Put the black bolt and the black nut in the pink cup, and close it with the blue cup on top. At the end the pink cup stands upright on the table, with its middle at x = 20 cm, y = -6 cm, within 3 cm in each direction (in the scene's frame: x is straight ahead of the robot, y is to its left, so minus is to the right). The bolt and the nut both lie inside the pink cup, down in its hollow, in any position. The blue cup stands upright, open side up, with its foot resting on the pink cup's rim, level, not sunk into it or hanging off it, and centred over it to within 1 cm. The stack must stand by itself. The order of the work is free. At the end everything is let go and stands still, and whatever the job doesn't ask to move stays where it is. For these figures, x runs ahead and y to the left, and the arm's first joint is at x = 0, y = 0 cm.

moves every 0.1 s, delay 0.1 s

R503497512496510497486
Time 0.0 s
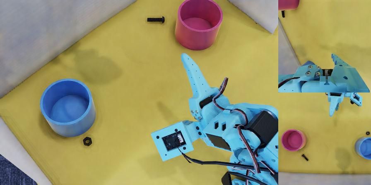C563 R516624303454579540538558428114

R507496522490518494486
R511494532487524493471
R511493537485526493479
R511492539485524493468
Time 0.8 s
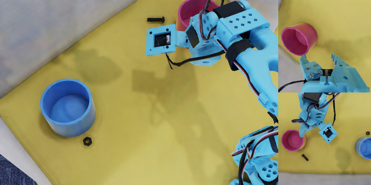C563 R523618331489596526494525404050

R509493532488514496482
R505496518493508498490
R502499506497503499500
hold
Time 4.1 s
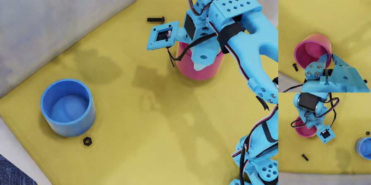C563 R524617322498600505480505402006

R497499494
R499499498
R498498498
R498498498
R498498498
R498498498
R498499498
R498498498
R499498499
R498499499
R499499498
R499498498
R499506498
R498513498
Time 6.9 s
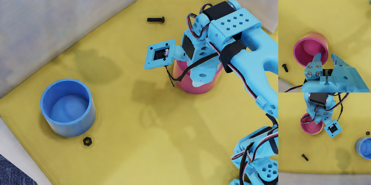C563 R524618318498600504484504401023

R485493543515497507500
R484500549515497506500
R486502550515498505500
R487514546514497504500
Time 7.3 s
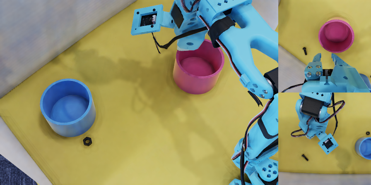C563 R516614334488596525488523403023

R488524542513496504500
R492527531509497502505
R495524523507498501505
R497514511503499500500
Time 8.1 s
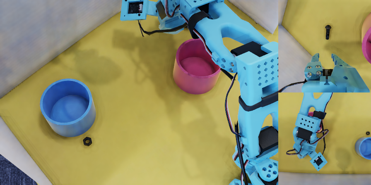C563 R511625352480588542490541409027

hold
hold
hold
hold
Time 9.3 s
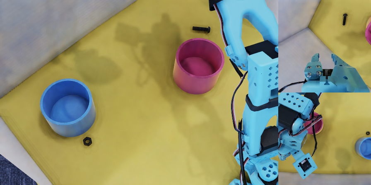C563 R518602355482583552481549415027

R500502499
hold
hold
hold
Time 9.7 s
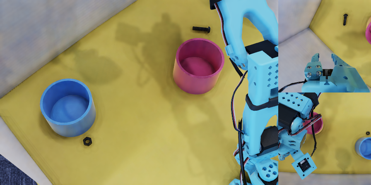C563 R518602354483584552481549415027

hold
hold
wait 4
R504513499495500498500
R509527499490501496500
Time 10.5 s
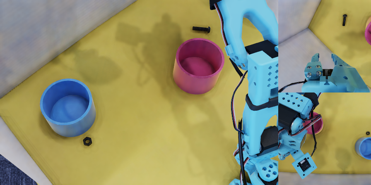C563 R518603354483585550481547414027

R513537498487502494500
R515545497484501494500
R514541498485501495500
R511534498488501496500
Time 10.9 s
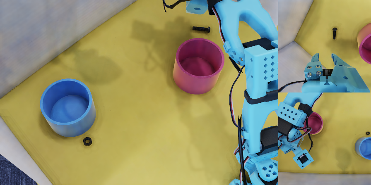C563 R523618353492594533483531407027

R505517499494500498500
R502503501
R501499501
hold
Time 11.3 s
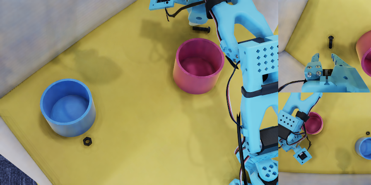C563 R525625353494596527483525405027

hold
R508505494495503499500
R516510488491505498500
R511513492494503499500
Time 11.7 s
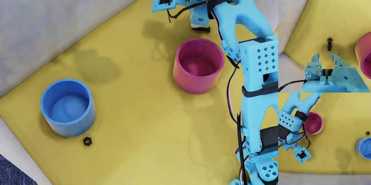C563 R528627352496597522481521404027

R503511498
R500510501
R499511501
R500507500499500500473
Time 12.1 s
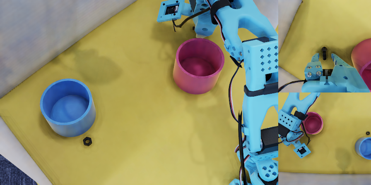C563 R529631350497598519479518404027

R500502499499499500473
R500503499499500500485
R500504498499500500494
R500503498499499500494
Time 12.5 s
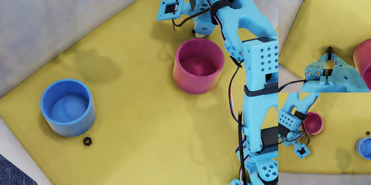C563 R529631351497598520479519404007

R500503498498499500494
R499488495499499499494
R500473493499498499494
R496459485500490498494
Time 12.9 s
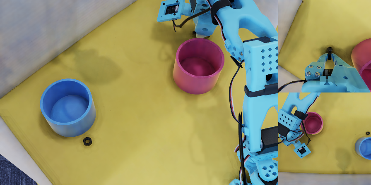C563 R530630349497599517480516403007

R492449480502483498494
R488466467499473497494
R485487457495465496494
R485500460494468496494
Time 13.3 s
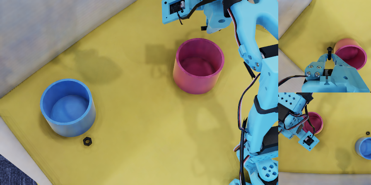C563 R529615338498599514509514401007

R489503470497474498494
R493502484499486499494
R495499496500496500494
R497498500
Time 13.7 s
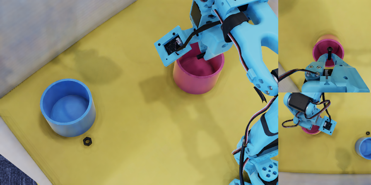C563 R526616327498600507537507407007

R497499499
R496500499
R496499500
R497499500
R497499500
R497499499
R497499499
R497499500
R497499500
R497499499
R495512499501497501494
R492524500501495501494
R493528499499496500494
R495527501
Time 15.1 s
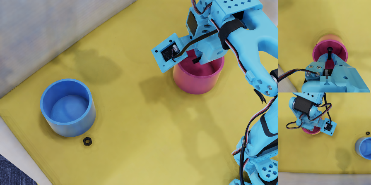C563 R524621328497599510539510408007

R497515499499498500514
R498503498500498500510
R497484498501498500507
R498470497
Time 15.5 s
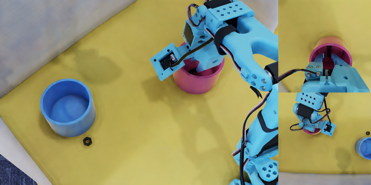C563 R525626328498600507539507408017

R483465488504487501500
R469469477505476502500
R460480469505469503506
R457490466505465504506
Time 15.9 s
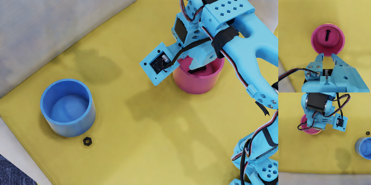C563 R516615321494599510558512419018

R455495464504463504508
R456497463504464505505
R455499462503466505506
R455499462503467506500
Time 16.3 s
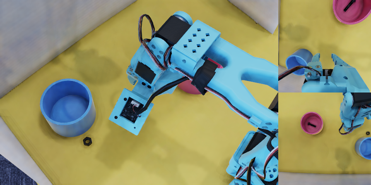C563 R499613306484598509589519459026

R461512467503472505506
R466523471502478505500
R482531483501488502500
R496535492500495500500
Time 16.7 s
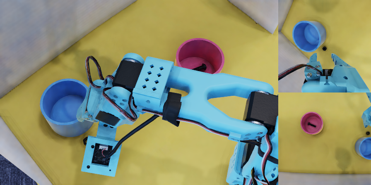C563 R483618295472596506595529492032

R500520496
R501506497
R498500497
R498500498
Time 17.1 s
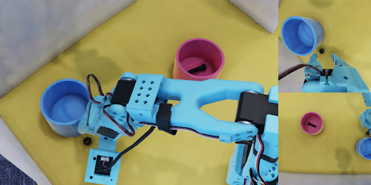C563 R483625294473596505596528494032

R499500498
R499501498
R498500498
R499500498
R498499498
R498500497
R499500498
R499500498
R498500497
R495502497502491499500
R490503498504483500500
R488504496505480500500
R488504492505479499500
R492506493503487500500
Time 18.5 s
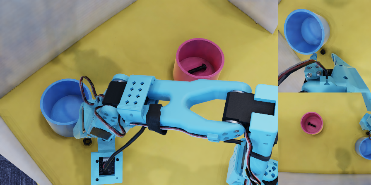C563 R481627293474596504595525517032

R496509496501496501500
R498511497
R500513496
R500508496500498499468
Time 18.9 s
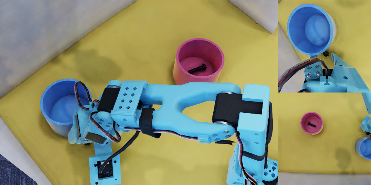C563 R479630293472596504594526523032

R499502497500498499468
R500502496500498499480
R500503496500498499488
R500502496500498499488
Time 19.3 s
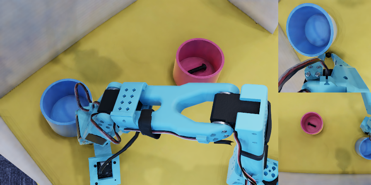C563 R478631293471596504593527524013

R501503496500499498488
R508491500499503498490
R515479502498508498490
R525478513496522498490
R530483523495533498490
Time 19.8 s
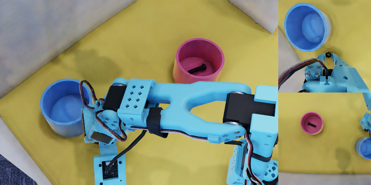C563 R483627293474597504596525515013

R533487526495537497490
R532487525495537498490
R531487524496537499490
R530488523496537499490
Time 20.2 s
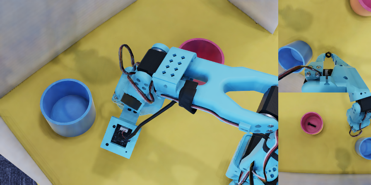C563 R496621304481598508590520461013

R530489523496536499490
R529488523497537500490
R528490523497538500490
R527492523498537500490
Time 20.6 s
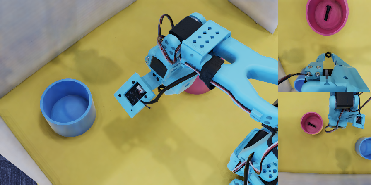C563 R510618314490599509555513417013

R528495522497537500490
R529498522497537500490
R525499520497532500490
R520499516498527500490
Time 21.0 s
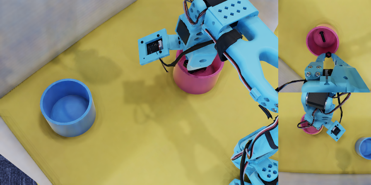C563 R521615324495599511504511401013

R511499509499515500490
R503500502499503500490
hold
hold
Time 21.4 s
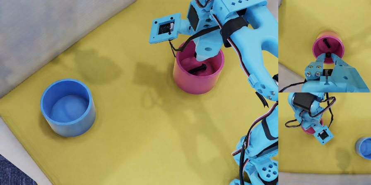C563 R525615327497599510486510402013

R500510501
R500522502499501500490
R501527501
R500526501
R500514500499500500514
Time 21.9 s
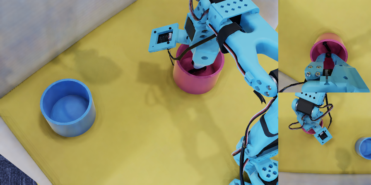C563 R525623328497600509486509401013

R500502499499500500509
R500486499500501500507
R500473499
R482470497504501503500
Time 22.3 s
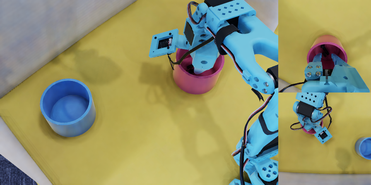C563 R526623327498600506485505401022

R464473493507501506500
R451486489506499508500
R447496488505501510500
R446500487503503511500
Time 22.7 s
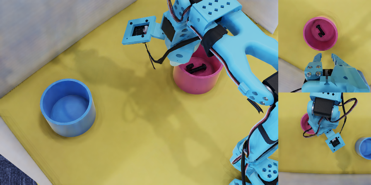C563 R512615324490599513478511403022

R445502487502505512500
R445502487501507513505
R446502486499507512505
R451502487498508511500
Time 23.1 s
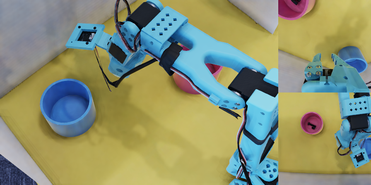C563 R490616319476596517464507407024

R457501488498508511500
R476501492499503506500
R492500495
R497499497
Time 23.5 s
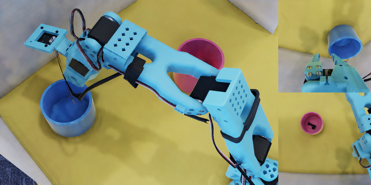C563 R477616317465592518455501411026

R498499497
R498500496
R498500496
R498500497
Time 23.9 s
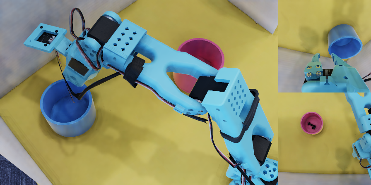C563 R477616317465592518455501411026

R498499496
R498499497
R497499497
R497499497
R498501496
R498500495
R498500497
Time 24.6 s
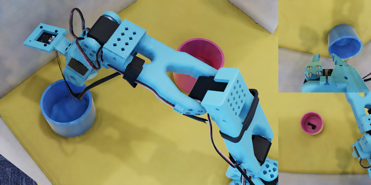C563 R476616317465592518455501411026

R498499497
R498510496
R498521497499499500500
R500518500499500499495
R500510503500502500495
R499504503500501501476
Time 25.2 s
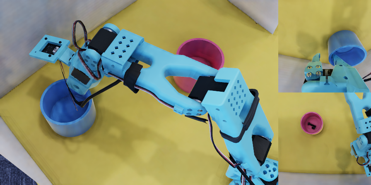C563 R477622316467593517455500411024

R499502500500500500478
R499501499500500500490
hold
R498500498
